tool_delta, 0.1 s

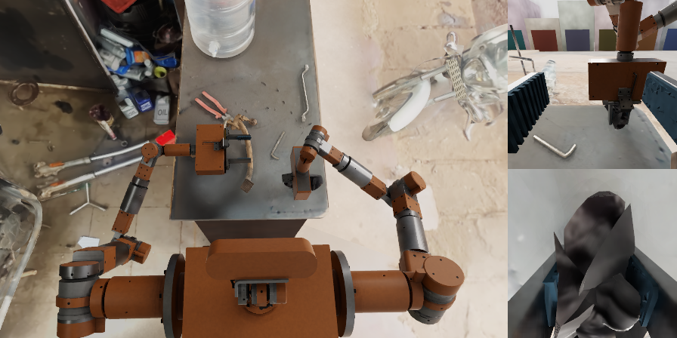R 160 1206 386, 0 100 0, -5 0 100, 33. L -13 1035 450, 100 0 3, 3 0 -100, 70. Camera 1246, 1 94 35, 100 -1 0

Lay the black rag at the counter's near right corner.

R501499508500500500489 L500500500500500500499
